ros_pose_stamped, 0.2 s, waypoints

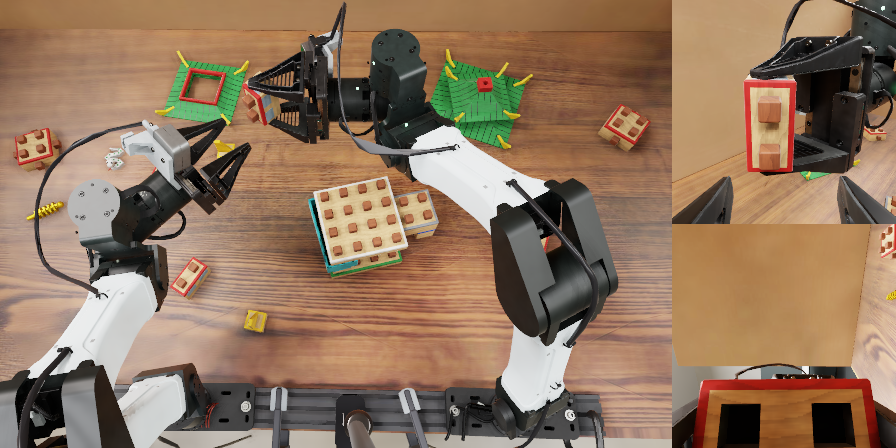R 384 125 283, -1 100 -1, -2 -1 -100, 63. L 332 166 272, 69 -72 9, -72 -69 3, 50. Camera -7 14 837, 36 2 -93, 2 -100 -1
right_pose: {position: {x: 0.3844, y: 0.1246, z: 0.2834}, orientation: {x: -0.710, y: 0.003, z: 0.008, w: 0.704}}
right_gripper: {position: 0.0632}
left_pose: {position: {x: 0.3317, y: 0.1660, z: 0.2716}, orientation: {x: 0.623, y: -0.254, z: 0.676, w: 0.300}}
left_gripper: {position: 0.0498}

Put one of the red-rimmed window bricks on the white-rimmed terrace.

right_pose: {position: {x: 0.3845, y: 0.1244, z: 0.2835}, orientation: {x: -0.710, y: 0.003, z: 0.008, w: 0.704}}
right_gripper: {position: 0.0231}
left_pose: {position: {x: 0.3552, y: 0.1519, z: 0.2774}, orientation: {x: 0.622, y: -0.249, z: 0.685, w: 0.285}}
left_gripper: {position: 0.0495}
